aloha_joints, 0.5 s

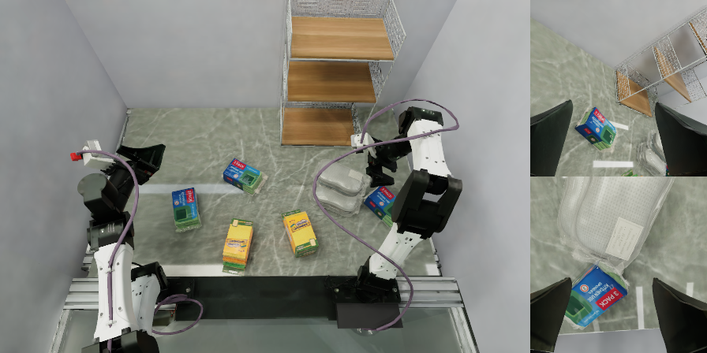R joints -16 107 96 -86 -29 -102, 331 -342 161, 5 49 -87, 100 -10 0, 85. L joints 16 39 35 2 26 -47, 295 296 311, 99 -14 -2, -8 -67 73, 85. Camera -170 0 974, 51 -1 -86, 0 -100 1
[0.288, 0.686, 0.615, 0.042, 0.451, -0.815, 1.00, -0.274, 1.862, 1.679, -1.496, -0.514, -1.774, 1.00]

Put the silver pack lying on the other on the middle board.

[0.288, 0.686, 0.615, 0.042, 0.451, -0.815, 1.00, -0.271, 1.852, 1.492, -1.327, -0.511, -1.777, 1.00]
